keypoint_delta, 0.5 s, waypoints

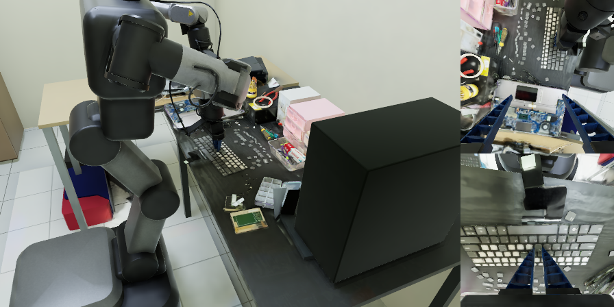R -51 757 1101, 7 100 4, -49 0 87, 14. L -92 579 1298, 19 95 -26, -81 0 -59, 101. Camera 774, 0 58 81, 100 0 0

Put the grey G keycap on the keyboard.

R499501499505499496499499507 L500500500534500525466500475
